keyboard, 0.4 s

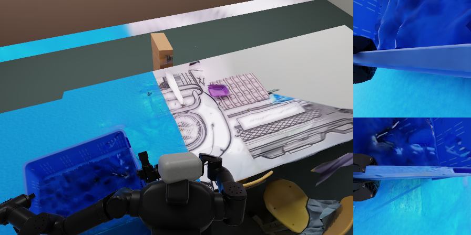R -220 1305 491, -39 82 42, 88 20 42, 5. L -839 1296 328, -12 84 53, -88 15 -45, 5. Camera 1452, 1 82 57, 100 -1 0

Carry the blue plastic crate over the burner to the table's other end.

R> r15 w7 x5 L> d1 r17 w6 j1 x5
